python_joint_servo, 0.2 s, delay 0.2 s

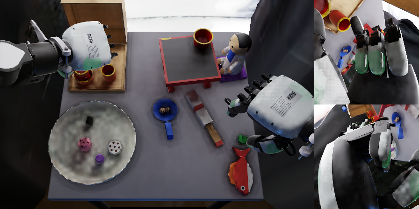R joints -58 -31 42 -5 54 -59, 364 -173 129, -20 69 -69, -76 -55 -33, 49, tips 36 107 75, 38 33 82, 11 74 12, 24 73 -4, 37 72 -19. L joints 19 -64 79 110 -25 -4, 540 165 84, -7 -5 -100, 48 -88 1, 49, tips 49 -110 61, 49 -37 66, 29 -76 1, 46 -71 -7, 57 -73 -27. Camera 149 0 702, 41 0 -91, 0 -100 0
right.servo_j([-1.014, -0.547, 0.731, -0.082, 0.941, -1.030])
right.gripper.move(0.049)
right.move_thumb(0.036, 0.107, 0.075)
right.move_index(0.038, 0.033, 0.082)
right.move_middle(0.011, 0.074, 0.012)
right.move_ring(0.024, 0.073, -0.004)
right.move_little(0.037, 0.072, -0.019)
left.servo_j([0.339, -1.124, 1.382, 1.918, -0.431, -0.062])
left.gripper.move(0.049)
left.move_thumb(0.049, -0.110, 0.061)
left.move_index(0.049, -0.037, 0.066)
left.move_middle(0.029, -0.076, 0.001)
left.move_ring(0.046, -0.071, -0.007)
left.move_little(0.057, -0.073, -0.027)

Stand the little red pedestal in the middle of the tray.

right.gripper.move(0.055)
right.move_index(0.038, 0.034, 0.082)
left.servo_j([0.367, -1.110, 1.379, 1.882, -0.421, -0.034])
left.gripper.move(0.045)
left.move_thumb(0.049, -0.111, 0.061)
left.move_index(0.049, -0.036, 0.066)
